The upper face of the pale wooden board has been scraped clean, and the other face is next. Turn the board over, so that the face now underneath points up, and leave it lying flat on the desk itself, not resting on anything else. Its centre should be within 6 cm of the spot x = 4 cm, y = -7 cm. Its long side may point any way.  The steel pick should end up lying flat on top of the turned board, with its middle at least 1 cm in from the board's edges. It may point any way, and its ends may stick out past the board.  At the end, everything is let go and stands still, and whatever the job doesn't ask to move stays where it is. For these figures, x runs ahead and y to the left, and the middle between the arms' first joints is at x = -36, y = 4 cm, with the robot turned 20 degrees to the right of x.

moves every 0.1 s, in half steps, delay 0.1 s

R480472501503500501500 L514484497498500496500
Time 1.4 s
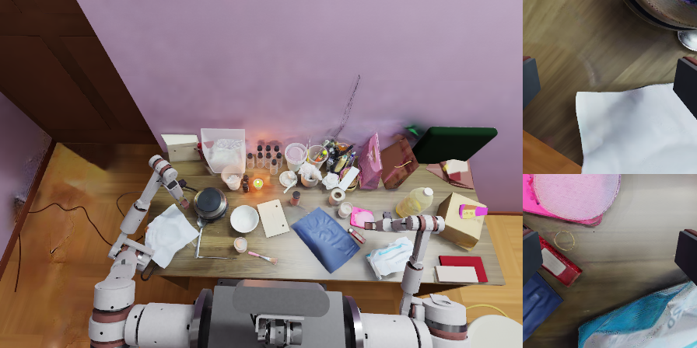C563 R615798341503597525600499492079e625785266 L413795368501600497569497428078e375763309

R458448501504498503500 L526466498499498494500
R432422507506496504500 L544450498500498491500
R417408508506496504500 L555442495499500489500
R405420511509496504500 L562452494500500487500
R402436513509496504500 L564462493498500487500
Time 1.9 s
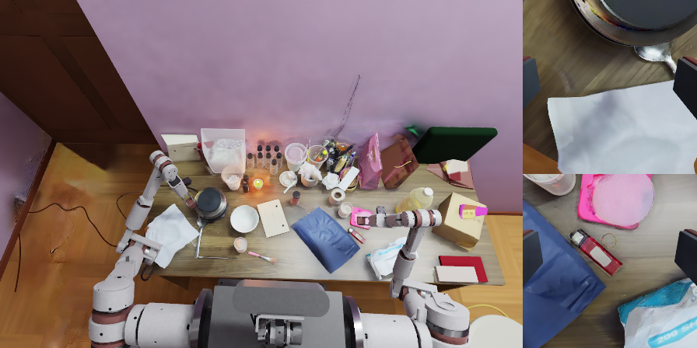C563 R601782342500596529600502493079e618782281 L423786365509600495568491427078e382763314

R397454509507494505500e442480558 L567472491498500487500
R394466511509494504500e441484543 L570478492498498487500
R392474507508494503500 L571484489498498487500
R386476505506494504500 L573484490497500486500
R380478506507494505500 L575486489497500486500
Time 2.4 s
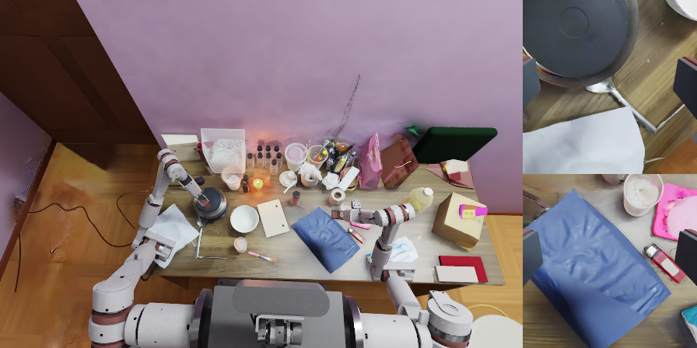C563 R574771345496593536600506496079e601777295 L442780361521598493566481427078e395764317

R377482505507496505500 L575488489498500487500
R373486505506496504500 L579490488498500487500
R369486507506494504500 L581490487496500488500e564510497
R365490507507494505500e436482507 L582492486496500488500e564510495
R362494506507494505500e443482506 L586494484498498487500
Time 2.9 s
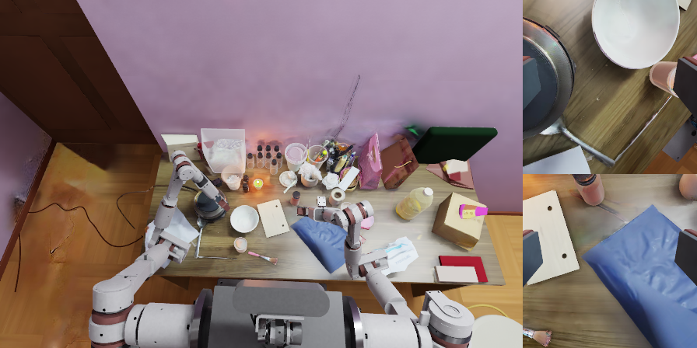C563 R542767349491590543599511498079e581773297 L462777358533594491562471427078e408767317

R396496503505494502500 L564496488497498490500
R429498497 L542498495497500495500
R465502497 L518498500
R489502496e505498506 L504500503
R498502496e511500508
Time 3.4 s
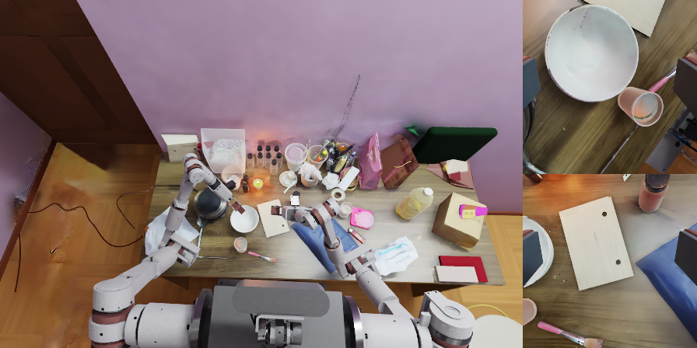C563 R522766350488588545599513501079e571770298 L475776355539592489559466427078e416768316

hold
R497500495
R497502495
R498502496
R500502496
R498500496
R498500496
R498502496
R498502496
R497502495
R497502495
R498502496
R500502496
R497500495
R497500495
R498502496
R498502496
R498502496
R498502496
R499502494
R499502494
R498502496
R496508491498474496460 L511504508501506502460
R494514483496448493460 L521510516500514504460
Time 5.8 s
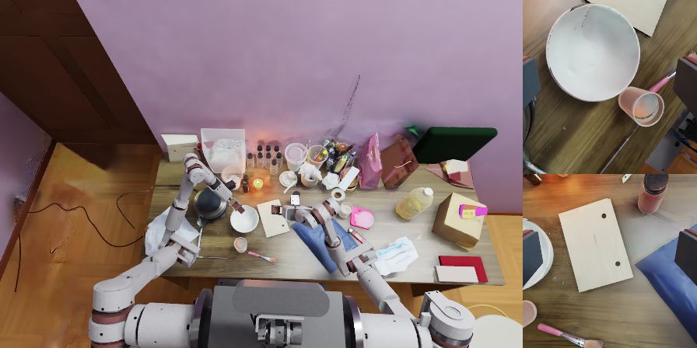C563 R522766350487588545599512505075e574770300 L475777356538592489560466427074e416767316

R496522479493424490460 L533516526502522508460
R495528476490406489470e571496530 L541520533503526510477
R497532477489404487486e572488536 L541522533501528511493
R500534478491402487495 L541522533501528511500
R498534474491402487500 L542524535503526510500
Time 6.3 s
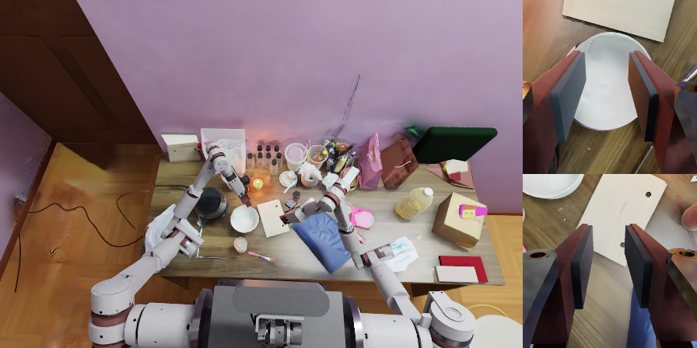C563 R519772344469593519566507575021e587769305 L484782363528594482545471415028e420759324

R498536474491402487500 L542524535503526510500
R496538473499402485500 L546526538503526510500e522444540
R496540473506402486500 L549526540504524509500e527440540
R495540471509402487500 L541528538504524509500
R496542470512402487500e491482518 L538530530503526510500
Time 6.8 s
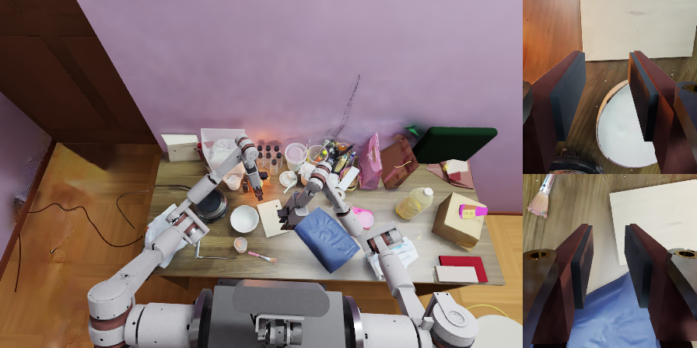C563 R518782337477597492478503597021e594762315 L496790373515597480525477406028e427747334

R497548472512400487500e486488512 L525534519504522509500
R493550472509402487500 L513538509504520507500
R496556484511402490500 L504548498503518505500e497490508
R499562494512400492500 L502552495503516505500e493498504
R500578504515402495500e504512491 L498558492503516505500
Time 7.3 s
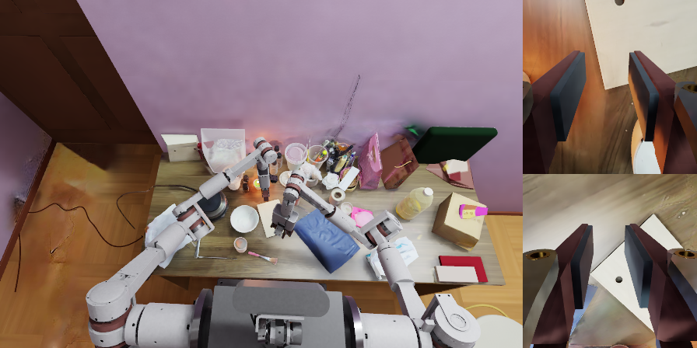C563 R516795332496600491408500539021e593757319 L502800376506598481508481402028e433741336

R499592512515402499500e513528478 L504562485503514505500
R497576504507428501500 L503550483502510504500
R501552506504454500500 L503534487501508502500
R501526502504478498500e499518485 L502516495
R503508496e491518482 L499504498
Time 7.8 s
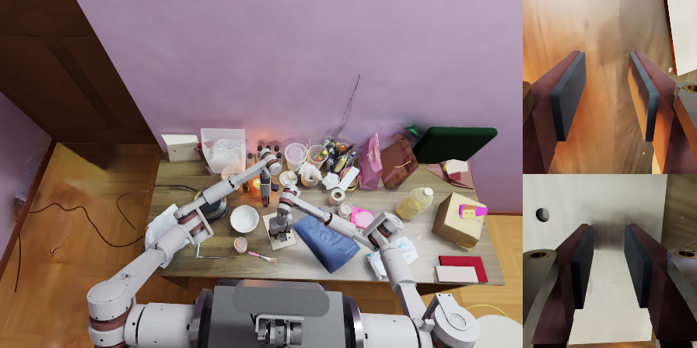C563 R516812336499600501404500474021e597759318 L502812374501599483499483401028e433744335

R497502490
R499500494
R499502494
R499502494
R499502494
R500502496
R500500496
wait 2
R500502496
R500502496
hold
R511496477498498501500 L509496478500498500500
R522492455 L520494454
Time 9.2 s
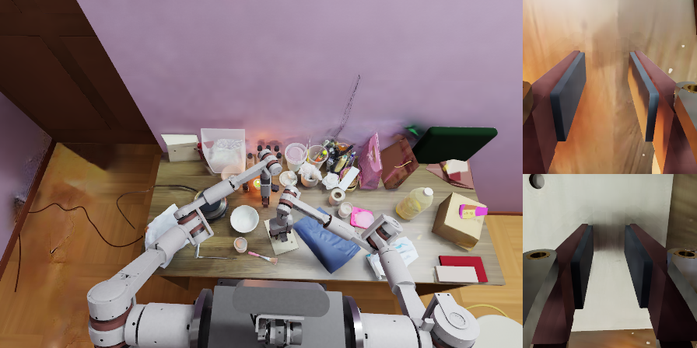C563 R516813335500600501404500472021e597762315 L502812373501599483499483401028e434745334

R533496432498496501500e518546451 L530498429500498500500
R541500417e521556438 L535502413500496500500
R530506429498496501500 L528508430e516546461
R521508456 L520512454e516538465
R512506479 L513506476
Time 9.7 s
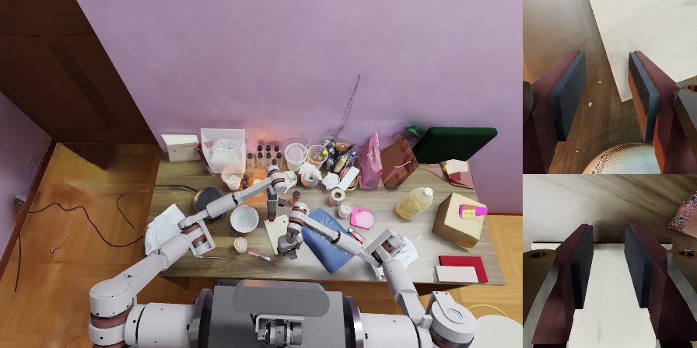C563 R524812318499600500405499469021e601770307 L508812356501599484501484401028e435753328

R503502492e501510488 L503502492
Re497506490
hold
hold
hold
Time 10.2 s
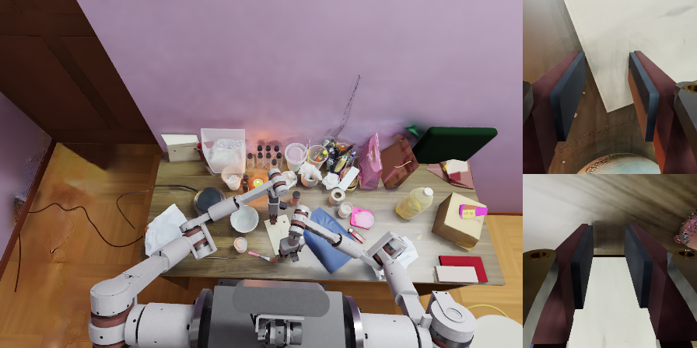C563 R525813317500600500405500469021e602771305 L510813354501599483501483401028e436755326

R500508500 L496506506500496500500
R498514501 L493510513
R498516501 L493514508
R500514500 L496514502
R500508500e496512482 L500508500
Re495512485 Le505506493
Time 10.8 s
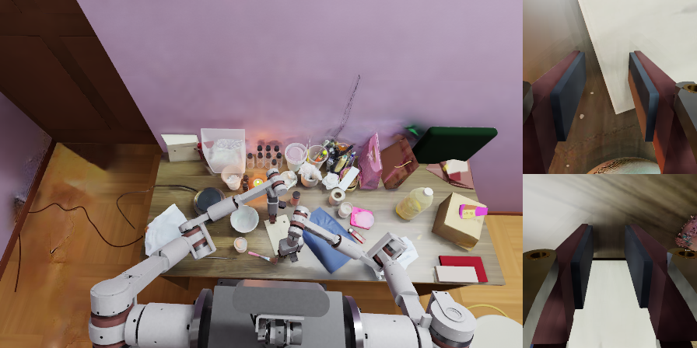C563 R525815317499600500405499469021e602772304 L509815356502599483503483401028e436756326

Le505506493
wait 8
L500500500
hold
hold
hold
L500500500
hold
hold
R499500503502502499500 L501498493
R498500505 L502496486500504500500
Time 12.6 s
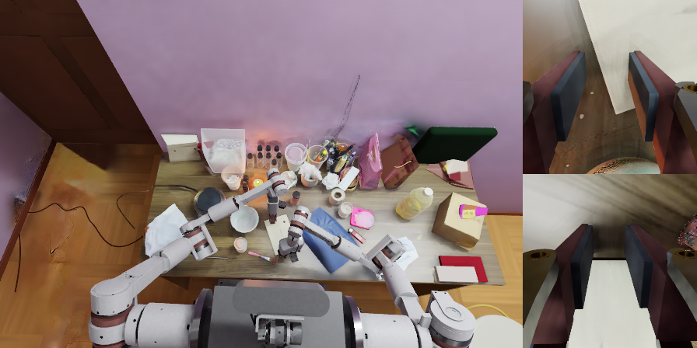C563 R525815317499600500405499469021e601773302 L509815356501599483503483401028e436756325

L504500485
L506502486
Re496510487 L504500487
Re494512483 L504500487
L502498490
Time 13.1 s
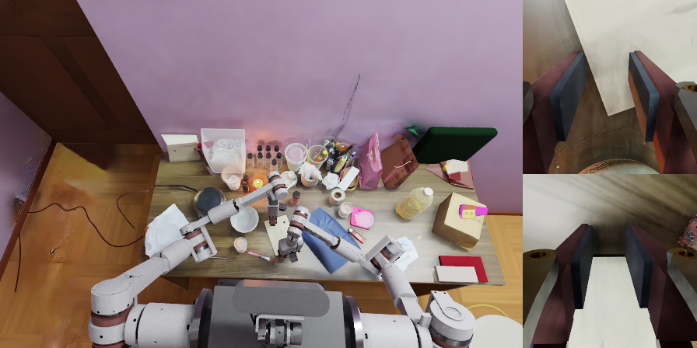C563 R525815317500600500405500469021e600774301 L509815353501599484503484401028e436757324

L501494493
L502496495e507506492
L503498496e507506492
L503500496
hold
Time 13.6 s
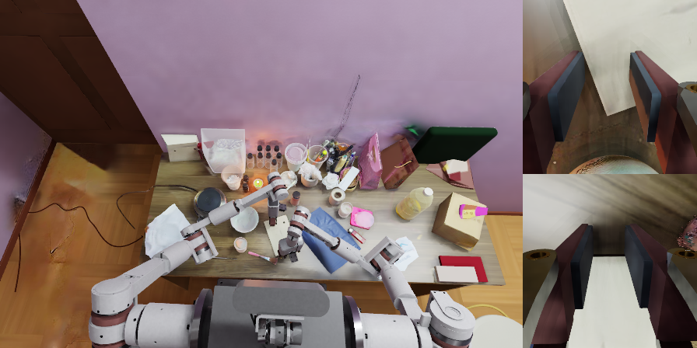C563 R525815317500600500405500469021e600775300 L509814353500599485503485401029e437758323

hold
L503500496
L503500496
L501500497
R499492507 L499488498
R496484513 L500476500
R488490517501504502500 L498476510501504497500
R481496521503510501500 L494480519501508497500
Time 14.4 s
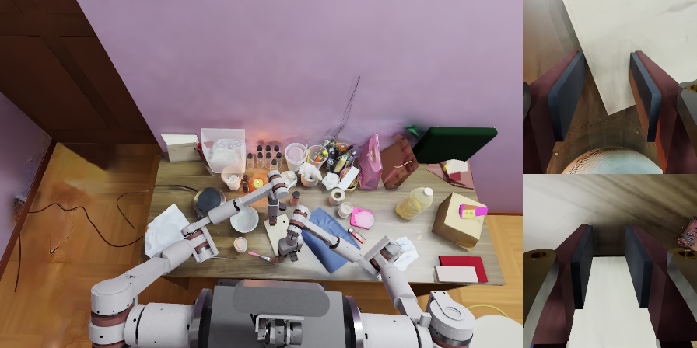C563 R524815318501600499405500469021e599774301 L509811353501599485502485401029e437757324

R477498525502512499500 L492482524499512498500
R470498530500514500500 L490482530499514498500
R469498531501516502500 L488482530499514498500
R469498531501516502500 L487482529500514500500
R473498527500512500500 L490482525498512496500
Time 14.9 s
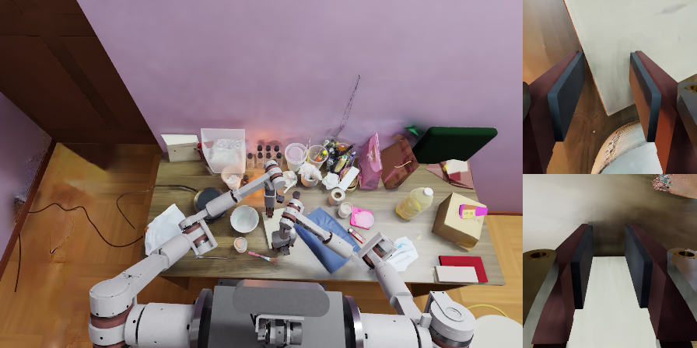C563 R518814324500600499402500480021e593772303 L506806361501599485491485402029e436753328

R479496524502510499500 L492484520496510493500
R487504515502506499500 L496478502495502485500
R496510506 L501472488491498478500
R499506503 L502474486492498479500e459508503
L500476487492498484500e462502505
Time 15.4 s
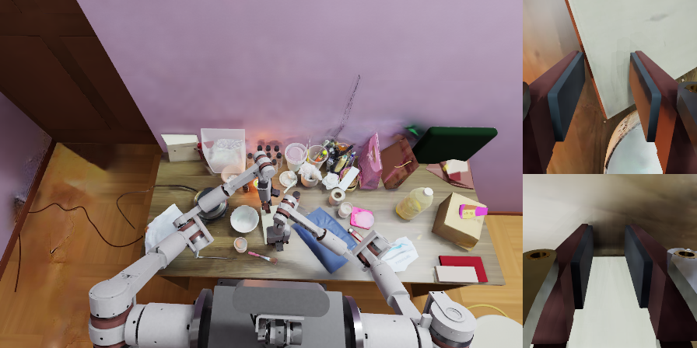C563 R514815327501600499401501487021e588771304 L505800363513597480486482403029e431752330

L499476485490490485500
L503474483488482486500
L502476481488480486500
L504476482489478487500
R500502500 L504478480490476489500e476518487
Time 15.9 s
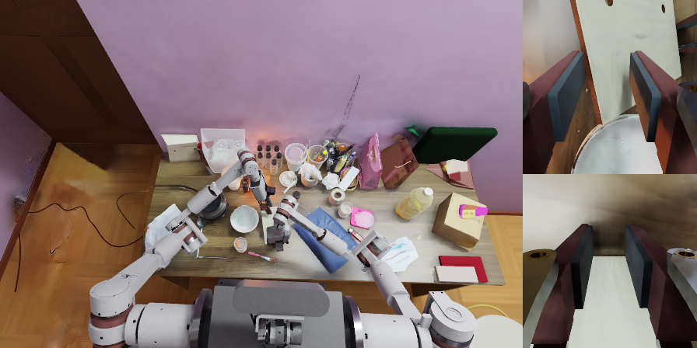C563 R514815327501600500401501486021e588771304 L506793359529592475496475403029e424756328

R501504497 L505480479491476491500e476518487
R501502497 L504482480491480496500
R502502495 L504482480492482497500
R502502495 L504490489496490500500
hold
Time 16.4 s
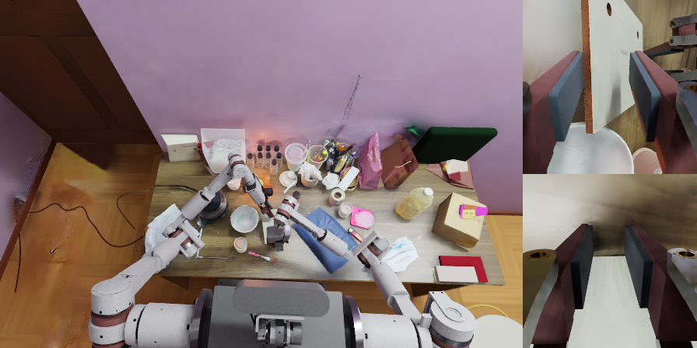C563 R513815328500600501401500487021e589771304 L507788353539588473513466407029e421760324

hold
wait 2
R498494510505500502500 L498494501
R496490520510500502500 L498490501499502503500
R495492536520500504500 L500480504499502507500
R494494550527500505500 L501472506499504512500
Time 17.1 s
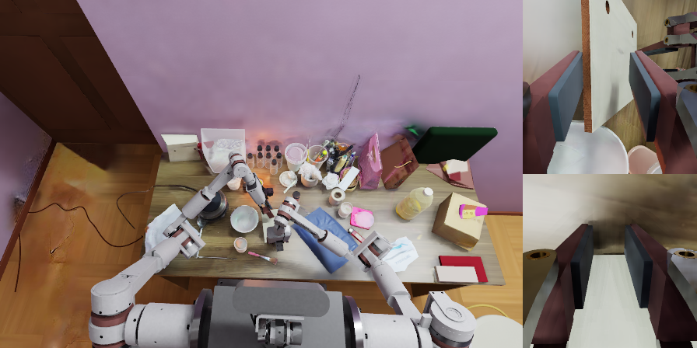C563 R513815330499600506401500487021e590771304 L507786353537589472513466407029e422759325

R495498554530500503500 L503472505499506512500e513456536
R495498554533500504500 L502476504499504512500e509454536
R494498550531500505500 L499480503499504512500
R495498552529500504500e510516479 L501482502498504510500
R495498552526500503500e505518475 L503486501500504509500
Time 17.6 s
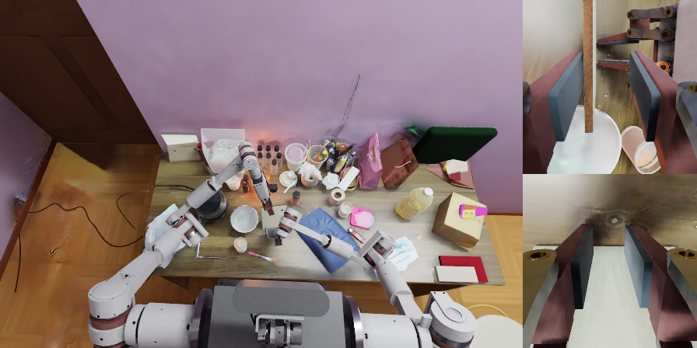C563 R511814345495594535401500487021e595772304 L507781353526592470513465407029e426749333

R493500548522500505500 L500490500501504506500
R493500553524500504500 L501494497499502507500e496474518
R495500554524500504500e505516478 L501500497499502507500e494472519
R496500538513500500500e494518474 L498486505
R497504521 L497472508
